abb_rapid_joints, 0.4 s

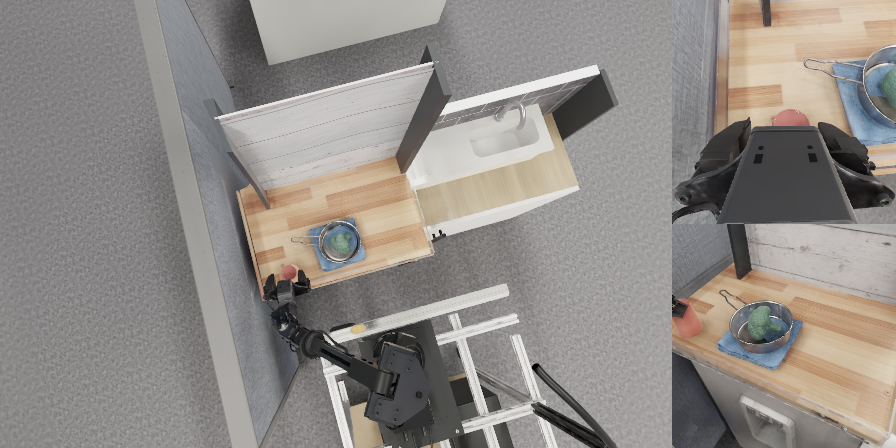R joints 60 4 48 -66 38 117, 216 190 64, 64 -4 -77, -6 -100 0, 54. Camera 164 95 988, 15 -4 -99, -23 -97 0
MoveAbsJ [59.6,4.5,47.6,-65.9,37.7,116.5], vmax, fine, tool0;
g_MoveTo 54.1;

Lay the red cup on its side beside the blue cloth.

MoveAbsJ [56.9,11.4,47.2,-74.2,34.7,125.3], vmax, fine, tool0;
g_MoveTo 55.4;
